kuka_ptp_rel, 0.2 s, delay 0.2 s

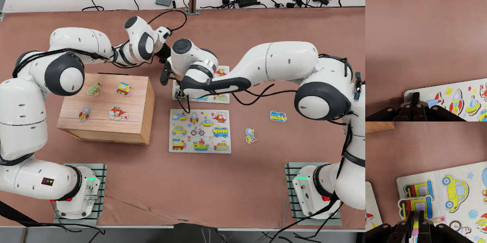R joints 34 50 24 -82 -24 126 -10, 435 47 52, 0 -1 -100, 97 -26 0, 12. L joints -11 53 -23 -90 -20 151 -6, 615 88 20, -1 -51 -86, -1 -86 51, 0. Camera -52 39 1041, 31 2 -95, 0 -100 -2

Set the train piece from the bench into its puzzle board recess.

R: PTP_REL {A1 -0.15, A2 0.65, A3 0.09, A4 0.10, A5 -0.25, A6 0.38, A7 -0.24}
R: GRIP(0.0)
L: GRIP(0.0)
